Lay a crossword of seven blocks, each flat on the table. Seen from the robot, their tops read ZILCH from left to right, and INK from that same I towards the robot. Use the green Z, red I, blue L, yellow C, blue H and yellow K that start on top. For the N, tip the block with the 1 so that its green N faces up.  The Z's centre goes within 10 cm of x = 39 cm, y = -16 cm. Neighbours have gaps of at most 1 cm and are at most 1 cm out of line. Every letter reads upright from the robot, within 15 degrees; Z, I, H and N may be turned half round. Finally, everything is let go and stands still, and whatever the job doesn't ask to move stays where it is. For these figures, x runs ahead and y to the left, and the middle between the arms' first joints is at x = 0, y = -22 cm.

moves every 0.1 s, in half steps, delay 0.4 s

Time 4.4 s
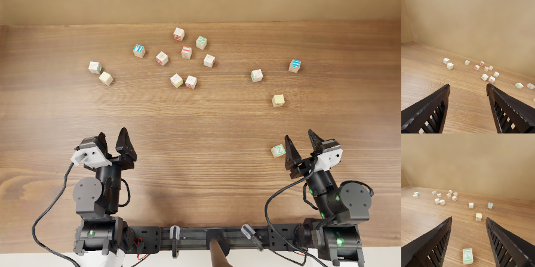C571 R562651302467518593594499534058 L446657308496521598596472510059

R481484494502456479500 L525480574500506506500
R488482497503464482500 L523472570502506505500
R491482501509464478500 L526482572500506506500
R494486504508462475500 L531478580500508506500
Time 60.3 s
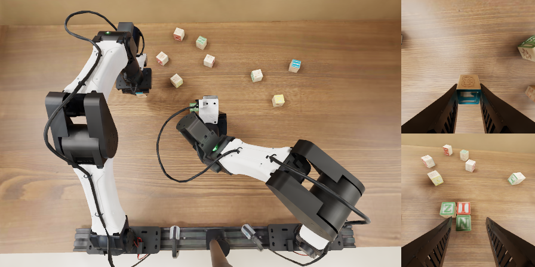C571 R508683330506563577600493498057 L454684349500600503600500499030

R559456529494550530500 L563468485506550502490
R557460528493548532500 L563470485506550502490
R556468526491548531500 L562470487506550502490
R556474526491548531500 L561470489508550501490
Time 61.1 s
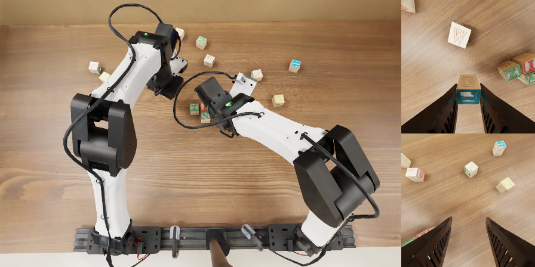C571 R534676338531580551585501447057 L478681344501600503586501449030

R557506520486544529500 L565478501506550500490
R557506520488544529500 L564488499504550502490
R554508521488544529500 L566496497504550502490
R552514520489544530500 L567502496501550503490
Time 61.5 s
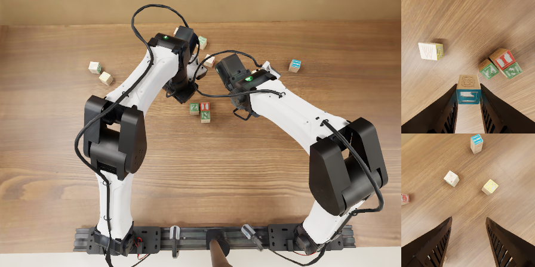C571 R545675341532587537572504430057 L488679343502600505573502432030

R552518520489544530500 L565502495501550503490
R544528514489544532500 L566504497501550503490
R536534513487544531500 L564506497501550503490
R518536508488544534500 L560514497501550503490
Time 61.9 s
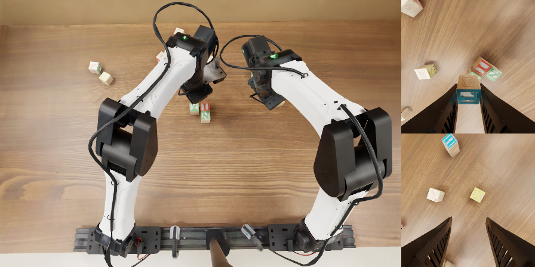C571 R557676344527594522552505415057 L499678341502600505555503416030

R506536507488544534500 L555520497500550504490
R494526504492546534500 L539526499498550504490
R488520503494548534500 L525530502498550504490
R487512501496534524500 L512530503498536504490
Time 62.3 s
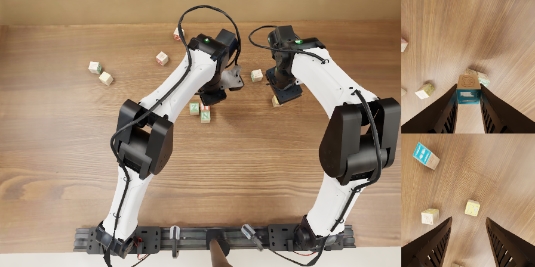C571 R566681347517598510531505405057 L510679340502600504533503406030

R487506501497522516500 L505526504498524504490
R489502500499512508500 L505522504499514502490
R491502501500508504500 L504518506499508502490
R496502500499506502500 L502514505499506502490
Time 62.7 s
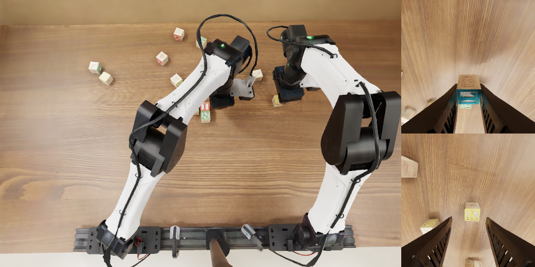C571 R566684347503600504509504400057 L515685339501600501511501401030

R496502500 L504516506
L504516506
L503516503499504502490
L503512503
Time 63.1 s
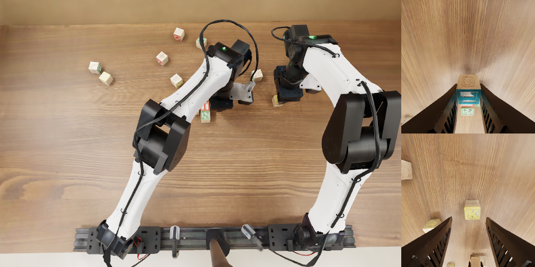C571 R565685347501600504505504400057 L515688339500600500508500400030

L502510505
L504502506
L505498509
L503498508
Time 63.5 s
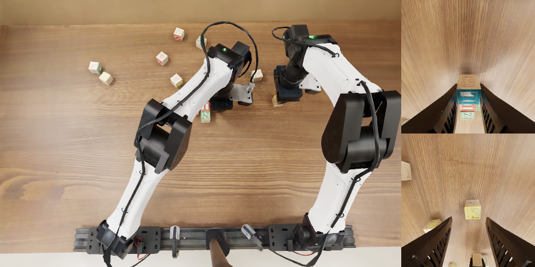C571 R565685347500600504504504400057 L515690339499600498508498400030

L504498506
hold
hold
hold
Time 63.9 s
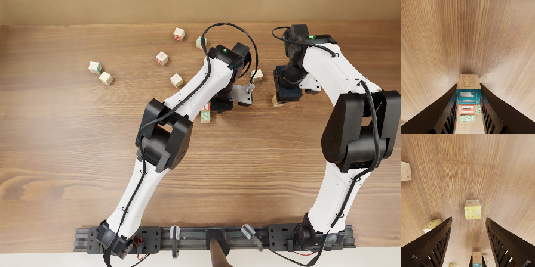C571 R565685347500600503503503400057 L516691339499600499508499400030

hold
hold
R503506493500494500518 L487502501
R505514487498488499518 L476504501
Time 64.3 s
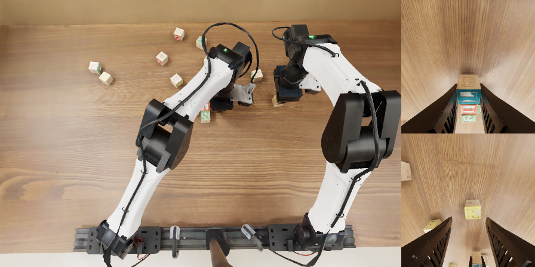C571 R565685347500600503503503400057 L516691339499600499506499400030

R505526483496486500509 L473506497
R503534482494486500500 L474500494
R503534484492488499500 L477490499
R503536482491490501500 L476490501
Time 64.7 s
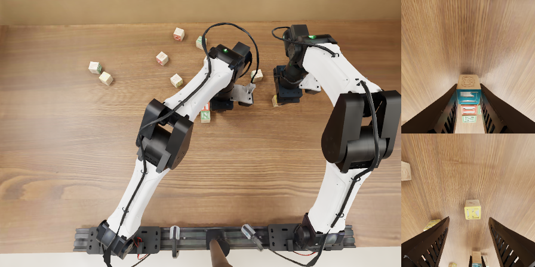C571 R565685347500600503505503400075 L516692339499600499505499400030

R503536484491492501500 L474490500
R504526486494494500500 L474490500
R504526486496496500500 L474494500
R504526486 L474496500
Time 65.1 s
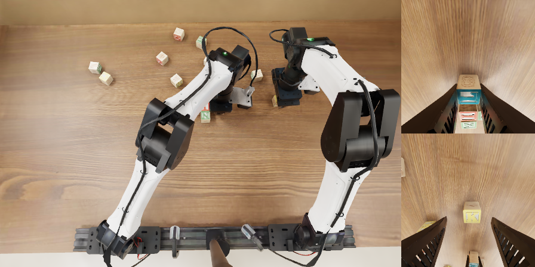C571 R565688346500600502510502401075 L516693338499600499503499400030

R504528484494498500500 L474498500
R503524482494498500500 L474498500
R504520484494498500500 L474498500
R504514486 L474498500
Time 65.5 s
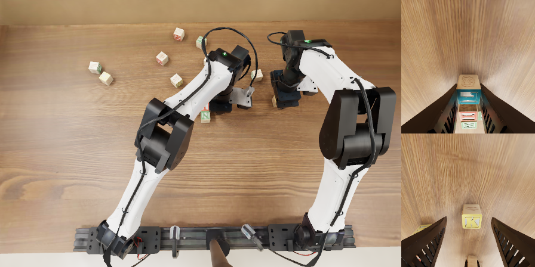C571 R565690347500600502512501401075 L516693338499600499503499400030

R504514486 L474498500
R504514486 L477498499
R504512486 L486498498
R503512488 L494498498
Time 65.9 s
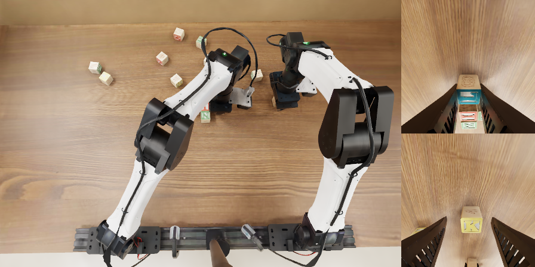C571 R565692346500600500512500401075 L515693338499600499503499400030

R503508493
R503504497
hold
hold
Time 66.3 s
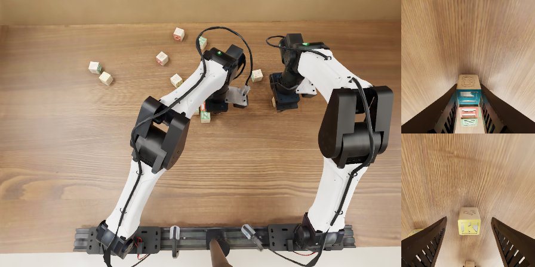C571 R565693345500600499512499401075 L512693339499600498505499400030

hold
hold
hold
hold
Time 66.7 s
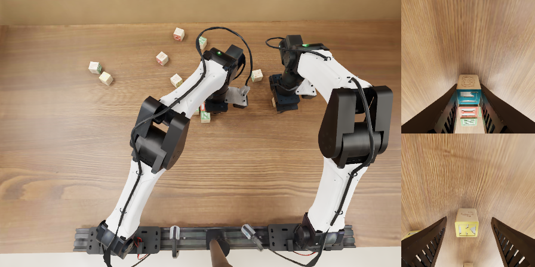C571 R566694344500600498513498401075 L512693339499600498505498400030

R500500500500500500460 L502498501498500499529
R500500500500500500460 L502498501500500500529
R500500500500500500467 L504498502500500500517
R500500500500500500485 L503498503
R500500500500500500492 L503498503
R500500500500500500493 L505498504
R500500500500500500493 L505498504
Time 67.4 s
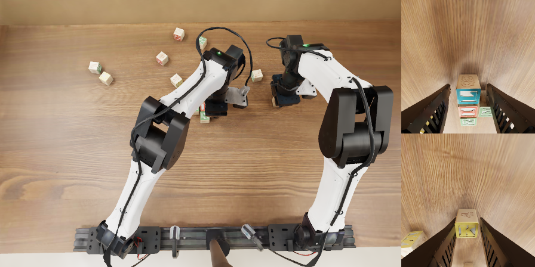C571 R566694345500600498513498401030 L512693338499600498505498400058

R500468500504500500490 L504468506506500496500
R500436500510500502490 L504438506509500495500
R490422498513484501490 L504412506512500492500
R481410499517468501490 L506386511518500488500
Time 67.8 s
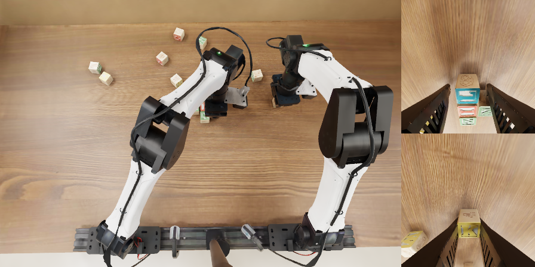C571 R566694345500600498513498401029 L512693338498600498505498400058

R460414496519456501490 L486390522521490485500
R443426485517448501490 L462412528517480485500
R425442477513446501490 L432446528509474489500
R419448475511448500490 L416476523504472491500
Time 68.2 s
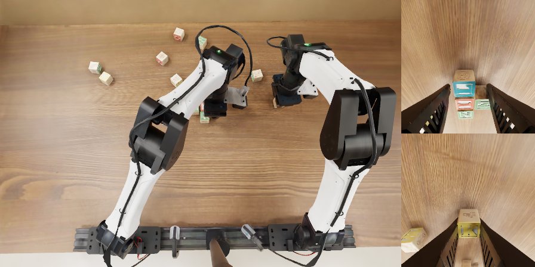C571 R566689344500600500517500401029 L511688337499600498505498400058

R434452481511460500490 L432490513499478491500
R441456482511464500490 L438488509499480491500
R441456482513464501490 L440482514503480488500
R438458483512464503490 L437480515503480488500
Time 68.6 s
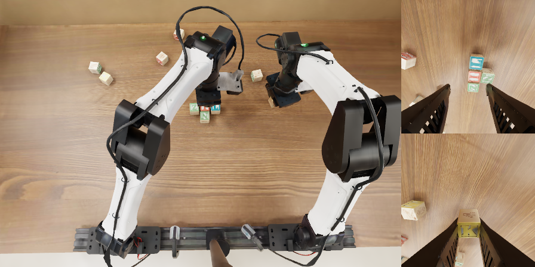C571 R557684340500600503541502409029 L502677343503600507516506402058

R435458484512462503490 L428480517505480489500
R433460483512462503490 L428484517505480489500
R435462484512464503490 L431486514505482489500
R433462483512462503490 L431486514503482488500
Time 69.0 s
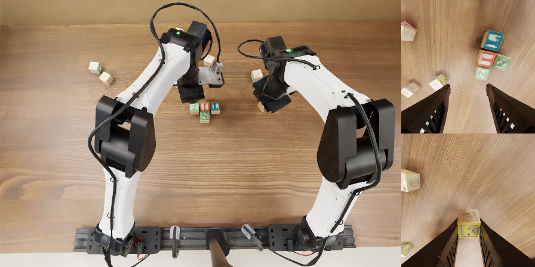C571 R549683336499600502556502417029 L490677346504600506527505404058

R433462483512462503490 L430484516505482489500
R436460482512464503490 L435484516505482489500
R434460481511462505490 L432484517504482491500
R434460481511462505490 L431484519505484489500
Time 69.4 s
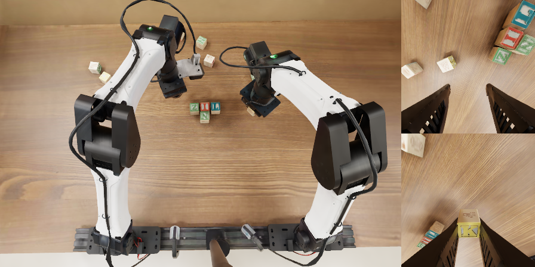C571 R539683332499600503572502431029 L475677351506599509541505409058

R434462481511464505490 L434484522506484490500
R432462480511464505490 L432484528508484490500
R432462482511462505490 L433486530508484490500
R433462483511464505490 L437492530506484492500
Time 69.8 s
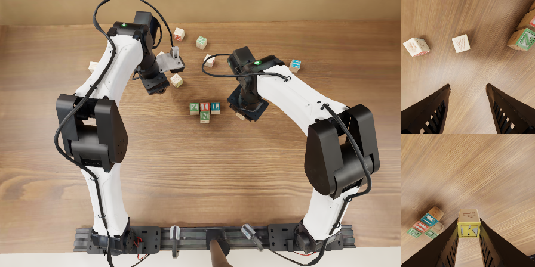C571 R532683328499600503582502443029 L463677353507599510550505414058

R431464484509462504490 L434502529504484491500
R430468486509462504490 L430512527502484490500
R428470489508464506490 L434518522499484491500
R433480489507462503490 L432518523499484491500
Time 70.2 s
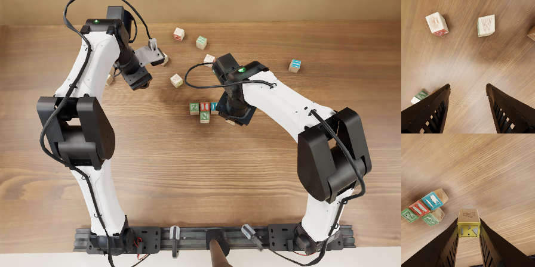C571 R523683324499600502591502459029 L450673358508598516560508421058

R436492488504462502490 L433516526500484489500
R441498486502462501490 L435518527502484490500
R452502491503462499490 L438526524502482490500
R458502496502464501490 L448530521500482489500
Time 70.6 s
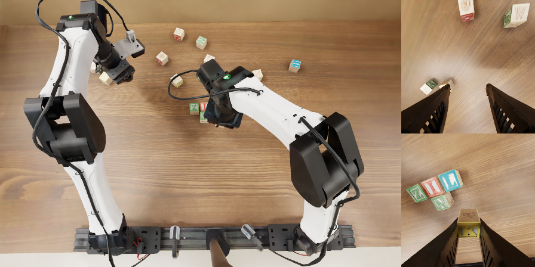C571 R514682321497600504597504475029 L436674362508598518569508428058

R466500499502466501490 L460532518500484489500
R470496500504472502490 L474528515499488491500
R473498502502480501490 L485530509499486491500
R475502503502488501490 L492530510500486489500
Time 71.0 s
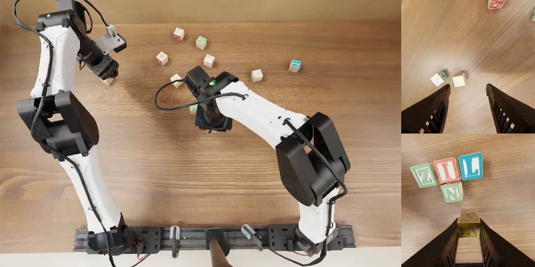C571 R509685318498600502600502493029 L424675365508598520576507435058

R477506503502492501490 L493534506498484488500
R477502503502494501490 L493538506498486490500
R477498503503494503490 L495538507498486490500
R475496507503494503490 L498536506499484491500
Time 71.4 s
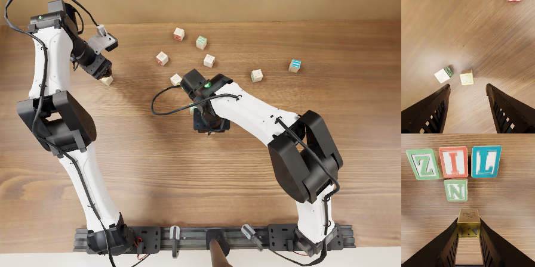C571 R508688317500600500600500502029 L419677367508597521580506440058

R475496507505496504490 L500534506500482489500
R476500505503496503490 L503540499498478488500
R476494505505496504490 L505536493496484490500
R477492503505496504490 L506528490496488490500
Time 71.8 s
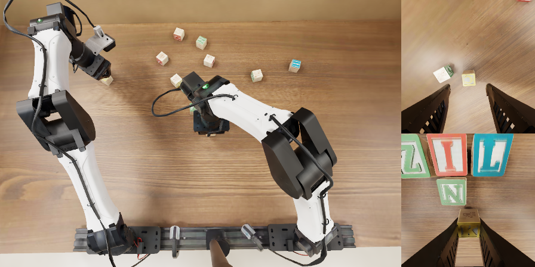C571 R509691317501600498600499503029 L418680368508597522584505446058

R476488505505496504490 L507514494499494493500
R477488503503496503490 L507512494499496493500
R478488501503496503490 L506508496499498493500
R477486503505496504490 L505506498500498494500
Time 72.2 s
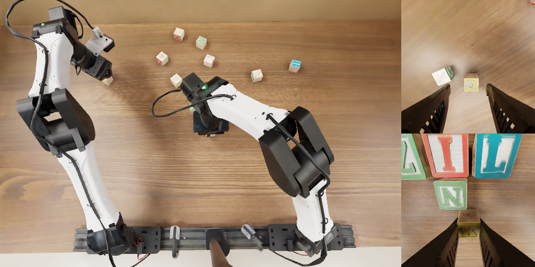C571 R508693317502600498600498503029 L417683368508597523588504452058

R481484503505496504490 L503506497
R488488503 L503504497
R494490504
R497492503 L501494503
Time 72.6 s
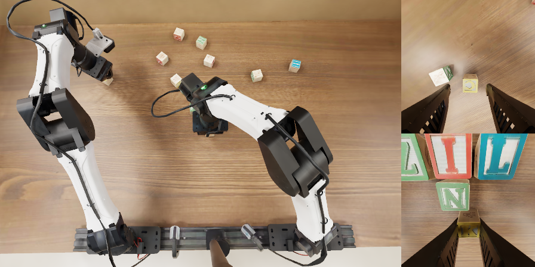C571 R507693317501600498600499504029 L417684368510597522588502453058

R497492503 L499494502
R497494501 L499494502
R497494501 L499494502
R500496500 L498494499
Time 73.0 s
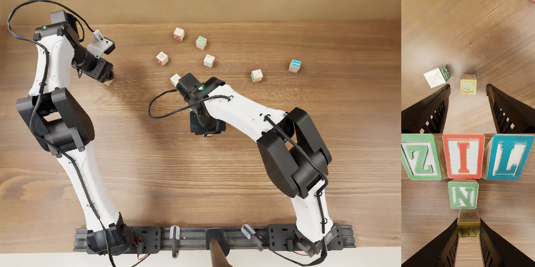C571 R506692317501600499600500505029 L418686367511597522589500454058

R500496500 L500494500
R500496500 L500494500
R500496500 L497492501
R500496500 L499492502
R500496500 L499492502
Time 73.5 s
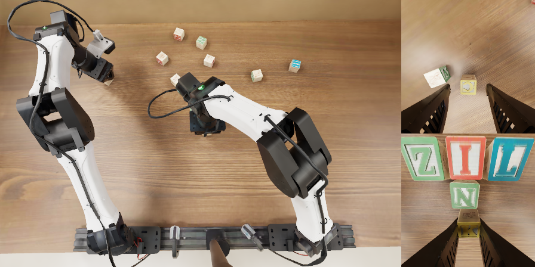C571 R506692318500600499600500505029 L418686367511597522589500454058

L499492502
L499494502
L499496502
hold
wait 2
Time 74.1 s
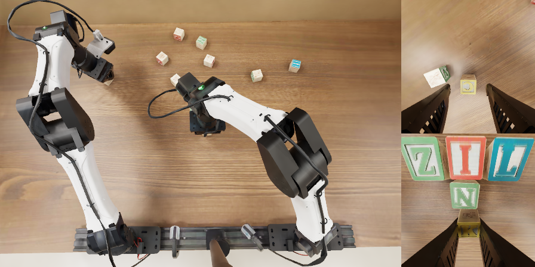C571 R506692318500600499600500505029 L418685367511597522589500454058

hold
hold
hold
hold
hold
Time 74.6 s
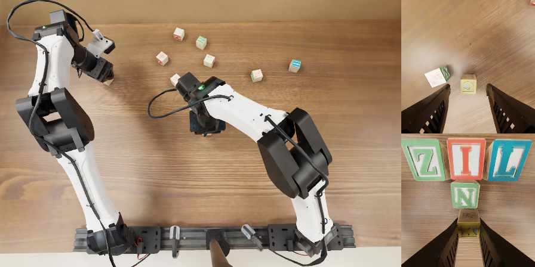C571 R506691318500600500600500505029 L418685367511597522589500454058

L497500501500484504518
L497500501500468506518
L498500495497454507509
L499504491496446509500
L502508490494444508500
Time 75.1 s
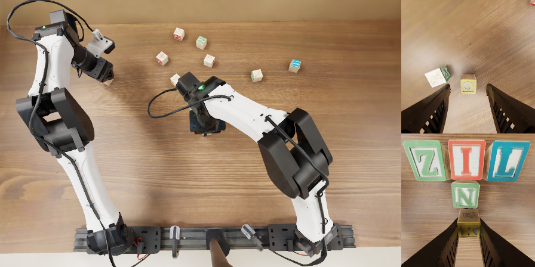C571 R505691318500600500600500505029 L418685368511597523589501455067

L506512490492442510500
L506512492492442510500
L503512493494440510500
L499510491494440510500
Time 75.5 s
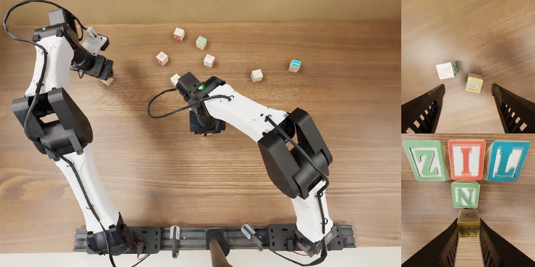C571 R505691318500600500600500505029 L415684368501597526597505478076

L499512491491440511500
L498510495491440511500
L498514506493440512500
R500502506 L499536502499416502500
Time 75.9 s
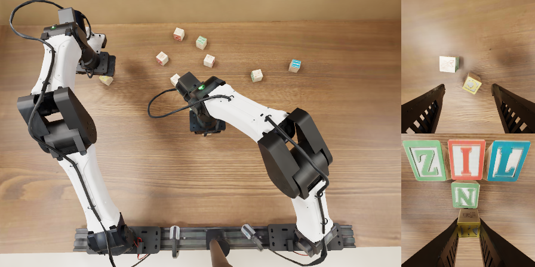C571 R506691318500600500600500505029 L416684367491597522600508505076

R498502514 L502554496506392492500
R498504521 L503554493513374484500
R497504527 L502546494519364482500
R496506524 L504556495510400487500
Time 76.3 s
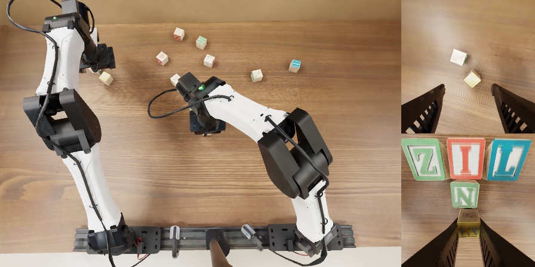C571 R506691317500600500600500505029 L415678367482597518593511534076

R499514519497502497490 L504566495500438494500
R503520512495502496490 L504574495492470499500
R503524512495502496490 L505578493488486502500
R506528511495502496490 L505574493488492502500
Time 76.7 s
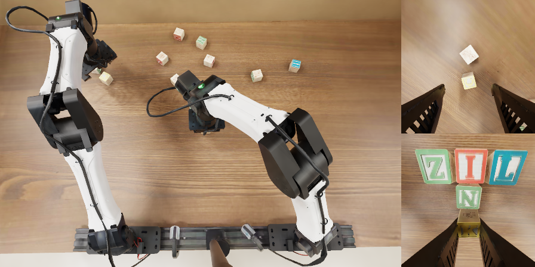C571 R504690319498600502600502506029 L415679367480597517558497582076

R506528511495502496490 L505566493488496503500
R508524508495502496490 L505570489486498503500
R506514507 L505574489484500502500
R500504506 L505574487484500502500
